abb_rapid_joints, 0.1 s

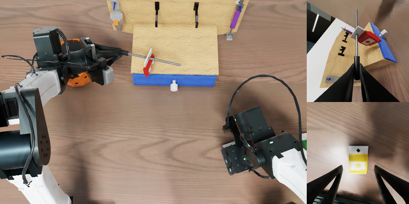R joints 21 70 29 -40 0 1, 184 -182 41, 16 5 -99, 32 -95 0, 70. L joints 6 113 61 11 68 101, 439 146 149, 39 -89 -25, -53 0 -85, 13. Camera 11 34 915, 35 2 -94, 1 -100 -2
T_ROB_R: MoveAbsJ [21.4,70.0,29.2,-39.6,0.2,1.5], vmax, fine, tool0;
T_ROB_R: g_MoveTo 70.1;
T_ROB_L: MoveAbsJ [5.6,113.3,60.8,10.6,67.9,101.1], vmax, fine, tool0;
T_ROB_L: g_MoveTo 12.7;

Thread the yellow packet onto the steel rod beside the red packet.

T_ROB_R: MoveAbsJ [21.2,71.1,27.3,-37.2,-0.1,1.3], vmax, fine, tool0;
T_ROB_R: g_MoveTo 69.7;
T_ROB_L: g_MoveTo 0.0;
